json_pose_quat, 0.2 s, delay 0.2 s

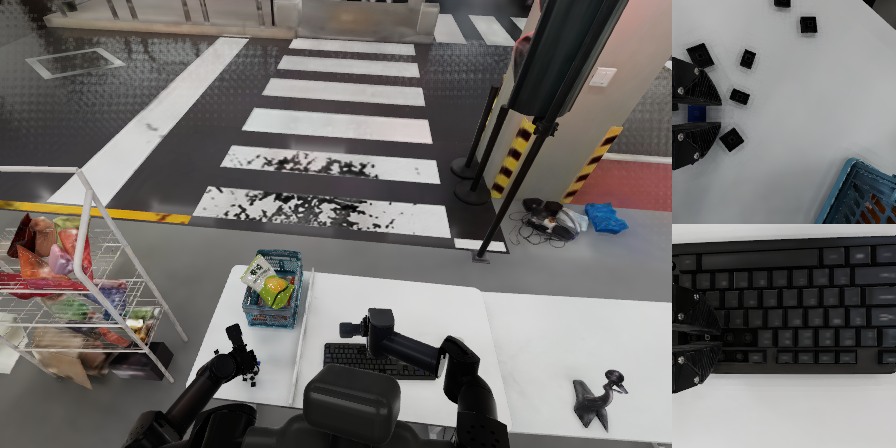R 458 -91 40, 4 1 -100, 100 5 4, 7. L 381 386 21, 30 17 -94, 51 -86 1, 15. Camera -101 31 1332, 69 3 -72, 6 -100 2
{"right": {"position": [0.458, -0.091, 0.040], "rotation": [0.013, 0.690, 0.724, 0.017], "gripper": 0.007}, "left": {"position": [0.381, 0.386, 0.021], "rotation": [0.044, -0.949, -0.262, -0.169], "gripper": 0.015}}

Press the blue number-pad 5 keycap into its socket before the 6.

{"right": {"position": [0.459, -0.091, 0.034], "gripper": 0.002}, "left": {"rotation": [0.044, -0.949, -0.262, -0.168], "gripper": 0.006}}
